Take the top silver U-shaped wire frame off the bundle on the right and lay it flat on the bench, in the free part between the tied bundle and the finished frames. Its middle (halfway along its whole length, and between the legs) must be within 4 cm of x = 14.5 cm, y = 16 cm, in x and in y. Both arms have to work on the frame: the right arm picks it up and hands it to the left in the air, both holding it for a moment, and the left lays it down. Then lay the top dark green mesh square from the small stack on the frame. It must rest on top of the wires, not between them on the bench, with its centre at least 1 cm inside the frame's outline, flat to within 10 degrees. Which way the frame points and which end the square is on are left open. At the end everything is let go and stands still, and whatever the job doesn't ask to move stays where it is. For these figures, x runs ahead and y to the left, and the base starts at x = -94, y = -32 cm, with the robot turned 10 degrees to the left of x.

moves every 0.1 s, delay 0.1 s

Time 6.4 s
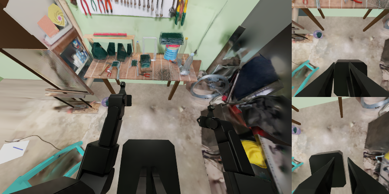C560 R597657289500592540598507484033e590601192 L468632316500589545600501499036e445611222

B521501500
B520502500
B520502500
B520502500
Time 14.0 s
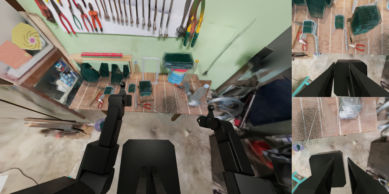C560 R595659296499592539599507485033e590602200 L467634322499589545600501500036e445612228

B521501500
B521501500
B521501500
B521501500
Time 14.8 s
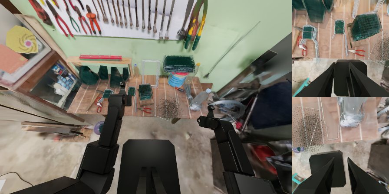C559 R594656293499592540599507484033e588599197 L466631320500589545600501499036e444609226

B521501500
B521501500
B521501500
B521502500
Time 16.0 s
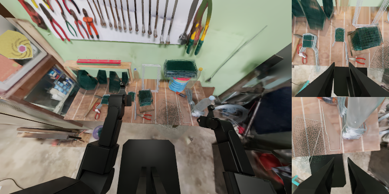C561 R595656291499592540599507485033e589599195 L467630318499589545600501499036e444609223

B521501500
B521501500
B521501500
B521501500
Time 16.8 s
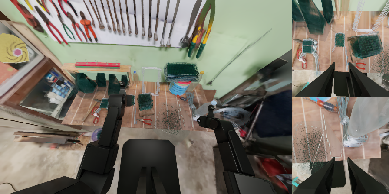C560 R595652288499592539599507485033e589595192 L466626314499589545600501500036e444605220

hold
hold
R500513499499501501500
R501525498498502503500
R500534496496502504500
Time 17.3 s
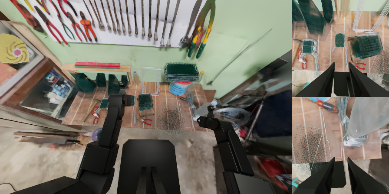C560 R595654287499592539598508484033e589595192 L466626314499589545600501500036e444605220

R498530501497502504500
R496524504498501503500
R494521503498501503500
R493515502
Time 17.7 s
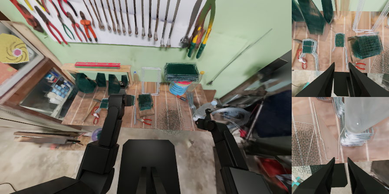C560 R597664286497593536598510481033e589596195 L466626314499589545600501500036e444605220

R493511504
R493510506
R493510507
R493509506
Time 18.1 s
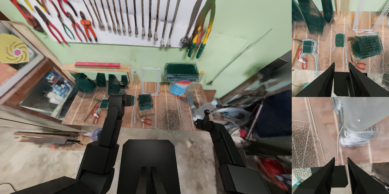C560 R597668287497594535597511480033e589597197 L466626314499589545600501500036e444605220

R493509506
R493509506
R493508506
R494505505
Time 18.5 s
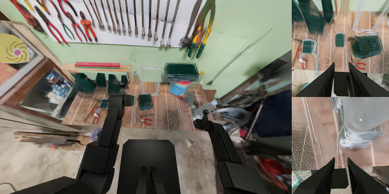C560 R597671288496594535597511480033e589597199 L466626314499589545600501500036e444605220

R493503504
R493501504
R493501504
R493501504
R493501504
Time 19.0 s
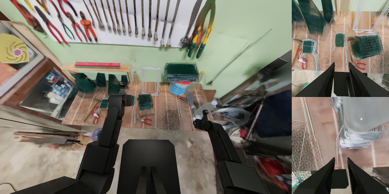C560 R597672288496594535597511480033e589597199 L466626314499589545600501500036e444605220

R494501503
R495501502
R496501500
R497501500
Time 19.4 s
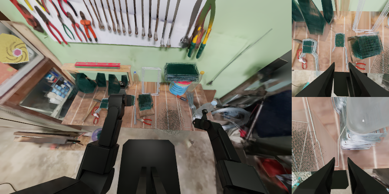C560 R596672289496594535597511481033e589597200 L466626314499589545600501500036e444605220

hold
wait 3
R498506503
R496512505
R494515506
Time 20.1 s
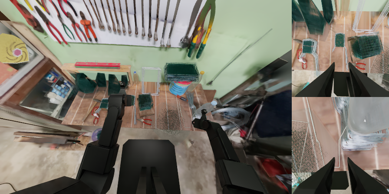C560 R595673290496593536598511481033e588598201 L466626314499589545600501500036e444605220

R494516504499499501500
R497511501
R500505499
R501502499500500500466
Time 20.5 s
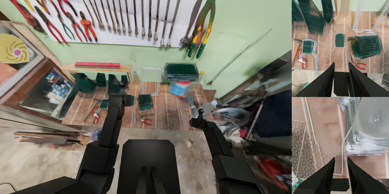C560 R593677292495593535598512482033e588599205 L466626314499589545600501500036e444605220

R501501499500500500466
R501501499500500500481
hold
hold
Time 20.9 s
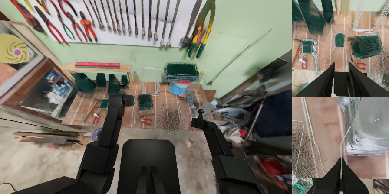C560 R593678292495593536598512482002e588599205 L466626314499589545600501500036e444605220

hold
R501496490 L505500503
R501491481 L510500506499500499500
R497478479 L515500508e504501514
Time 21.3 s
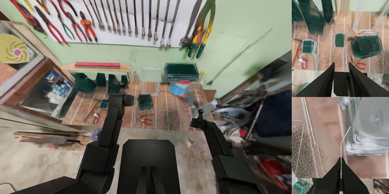C560 R593677291495593535598512483002e588599203 L466626314499589545600501500036e444605221

R495468481 L516499510499499499500e505501516
R494468494 L514502506
R487468503503501501499 L513502507498500499500
R482468503502501502499 L517502508
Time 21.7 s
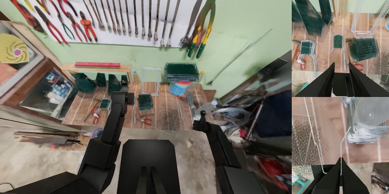C560 R591668285495594533598511483002e586597195 L469626317499590544600500501036e445605225

R476466504503500502499 L520501510
R473471506502499502499 L521501509498500498500
R470476511502499503499 L520502508498499498500e508499516
R466479514502498504499 L520501510e507499517
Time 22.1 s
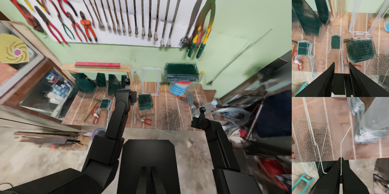C560 R582658287492594533597514482002e582598194 L474626320500591542600499502036e447605228

R477484512502499502499 L515501506
R479481517503499501499 L512502506498500499500
R476479517502499502499 L517502507498500498500
R466476521503499504499 L521500510498500498500
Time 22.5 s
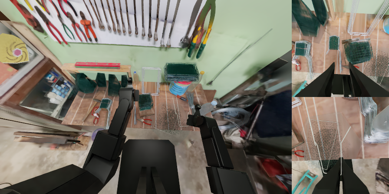C560 R573654290489594531597517483002e578600196 L477626322500591541600499502036e448605232

R476481517504499503499 L518500506e504498514
R478482515503499502499 L517501506e501498515
R477482513501499502499 L516502507498501499500
R466476520503499504499 L511502508
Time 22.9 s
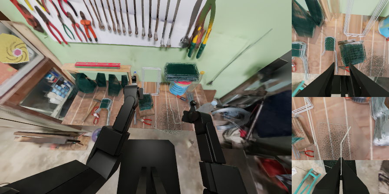C560 R564649294485594531597520484002e573602200 L483626324502592540600497503036e450604237

R476481516504499503499 L510501506
R478482514503499502499 L515501505
R476483512501500502499e497503514 L520501507498500498500e506497516
R464477519503499504499e493504520 L523500509e506496520
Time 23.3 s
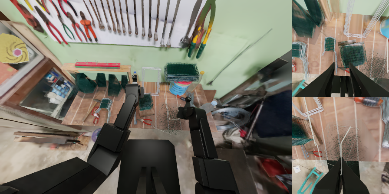C560 R555645298483594530596523484002e568604205 L484627326501592539600497504036e451603240

R475481514504497503499 L516499507
R476486510503499502499 L512502504498500499500
R471489506501500502499 L516503505
R458486509502499504499e488503515 L521501508498500498500e508495518
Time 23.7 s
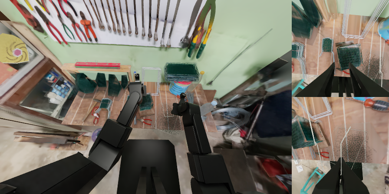C560 R545640302480593531596526486002e565605210 L488627329501593537600497505036e452602245

R472488508502499503499e501501513 L520498506e503495517
R478492506502498501499 L514499505
R480494505 L509502504
R475494505501499501499 L509502504498499499500
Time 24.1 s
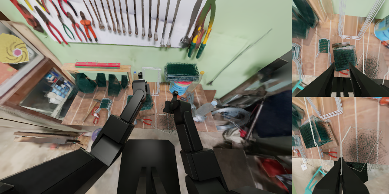C560 R533638305477592532595529486002e561606214 L493627330502593537600496505036e453601249

R472494504501499503499e500501513 L510500504e500496512
R483497503e510500513 L511499503e498496513
R490499502 L510499503
R498501502500500499499 L502503503
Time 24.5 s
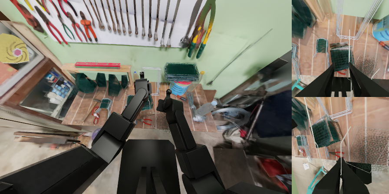C560 R522635306474591532594532487002e559606218 L496626331504593536600494506036e453600252

R496501501 L502503503
R495500502e511500510 L504501504e496496511
R493499503501500501499e514499512 L505500504e495495513
R494499502 L502500505
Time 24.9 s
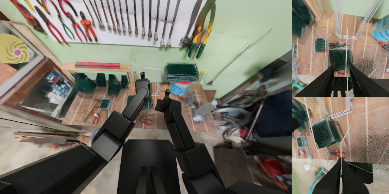C560 R519635306473591532594532486002e560606220 L497627332504594535600494506036e453599254

R501502501 L501502503499500501500
R500502500 L502503501
Re510499508 L503501502e497497508
R503500502e511499507 L503500502e497497508
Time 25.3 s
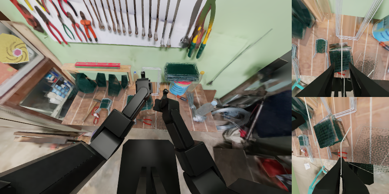C560 R517635306473591532593533487002e561606222 L498627332503594535600494506036e452598256

R505500502 L500500503
R508501501 L498501502
R507502501 L499502501
R506501501
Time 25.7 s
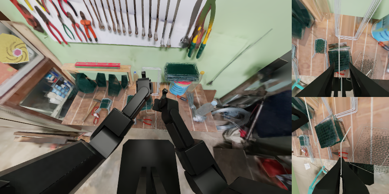C560 R517635306473591533594533488002e562606223 L498627333503594535600494506036e451598258

R504501501
hold
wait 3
L499506502
L499511505
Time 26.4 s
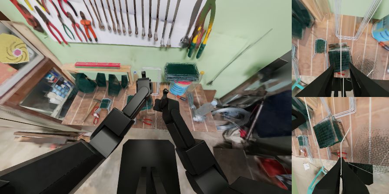C560 R518635307473591533594532488002e563605223 L498627333503594535600495506036e451598258

L498513504500500501500
L499509502
L500506502e495497508
L501507502e495496509
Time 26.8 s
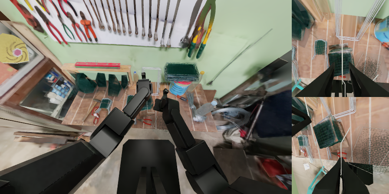C560 R518635307473591533594532488002e564605223 L498631334503594535600495506036e451597258

L497506505501500503500
L499508503
L502509502
L504505501
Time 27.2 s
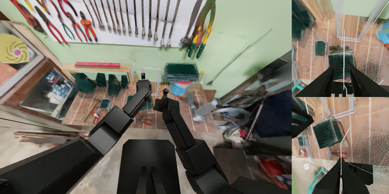C560 R518635307473591533594532488002e564605223 L496634336500593536600497506036e449596260

L505501500e499498505
L506499500e499498505
L502498501501501501464
L499500500500500501464
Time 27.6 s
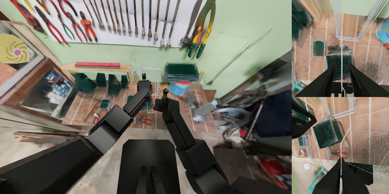C560 R518635307473591533594532488002e564605223 L498634336501594535600496506029e449596262

L500500500500500500479
hold
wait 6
R500500500499500500529
R500500500499500500529
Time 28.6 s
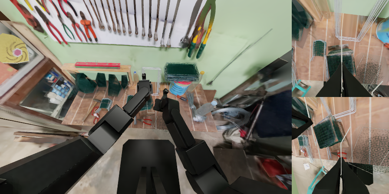C560 R518635307473591533594532488005e564605224 L498634336501594535600497506001e449596262

R499500500500499500521
hold
hold
hold
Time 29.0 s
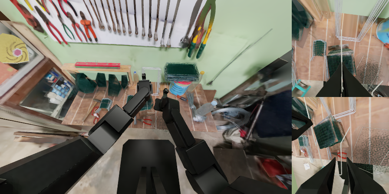C560 R518635307473591532594532487029e564605224 L498634336501594535600497506001e449596262

hold
R503490495
R507479491
R520475492504499497500
R528479492506498496500e533496494
R524489491504498496500e531496495 Le495497505
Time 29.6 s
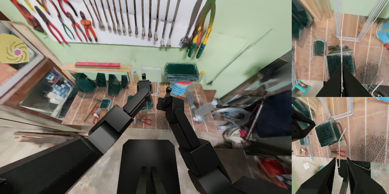C560 R523628306475591533595530488029e568605224 L498634336501594535600497506001e449595262

R524496489503497496500 L490501498e486497503
R525498488504497496500 L478501498501502502499
R530499488504497496500 L472502496
R536500488503498495500e537489486 L471502493
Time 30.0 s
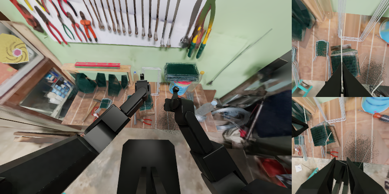C560 R534626304480590538597524494029e580602221 L492635336499593536600499505001e444595262

R534498491504498495500e536487488 L470504488498500500499
R533497490504497494500 L462505487
R531499488503497495500 L459504489
R532498488504497495500 L461503489500499500499
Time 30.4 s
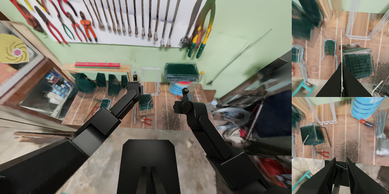C560 R548625302486589543599516498029e594597217 L480635334498594535600500505001e434594258

R535498489504497494500 L463503489500500501499
R521499490501498497500 L478502492
R520499492502499497500 L476502492e477494493
R522498492504498497500 L474503490e474493490
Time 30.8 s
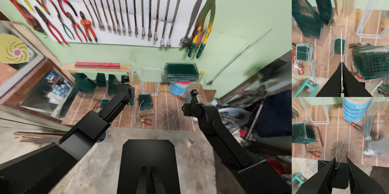C560 R560624300491588547600508502029e604592212 L468636331497594535600501505001e423593253

R533500488503498495500 L459503489499500502499
R522501490501499496500 L473505489
R514500492501499498500 L477504492
R511499493502498499500 L476505491500500499499
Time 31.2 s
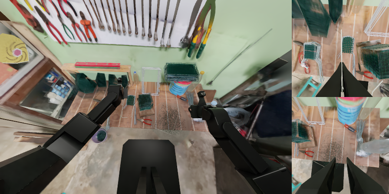C560 R570624299495586551600503505029e611586207 L456637329496594534600503504001e414590250

R518500490501498497500 L461507488499499502499
R512500492 L470506491
R502501494 L477511494
R496501495 L480519495
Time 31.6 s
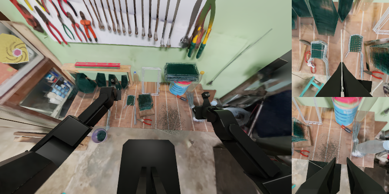C560 R576624298498585553600499506029e614583205 L445638327495594535600504504001e407588246

R496501495 L469527490
R496501495 L464536490497498502499
R496501495 L470539493497498502499
R497501496 L478542493496497500499
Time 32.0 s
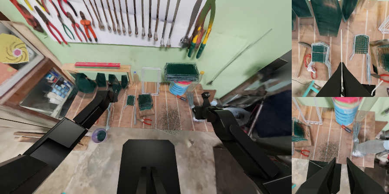C560 R575624297497585553600499507029e614583205 L437646328496593537600504501001e405587243

R497501497 L486529493496497500499
R498500499 L489530493497497500499
L493535497
L492542494497498499499
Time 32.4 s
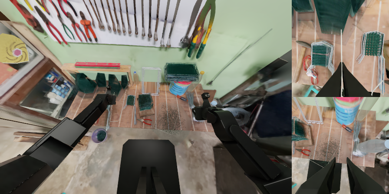C560 R575624297497585553600499507029e614583204 L430656327495593537600505502001e405587243

L498529494496498499499
L503522498497498498499
L506519502
L507523499
